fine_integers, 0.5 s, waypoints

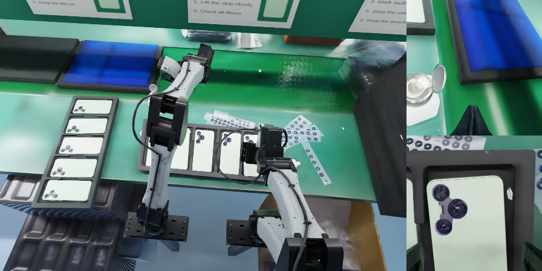R 269 -158 87, 62 2 -78, -1 -100 -4, 79. L 519 195 156, 35 78 -52, 92 -21 32, 0. Camera -126 16 832, 51 2 -86, 7 -100 1
26856,-15778,8716,-29387,308,-10211,7896,51928,19462,15607,-17728,-17039,-12896,0

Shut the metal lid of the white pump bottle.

26856,-15778,8716,-29390,308,-10204,7802,52717,24354,13326,-18009,-16707,-12396,0
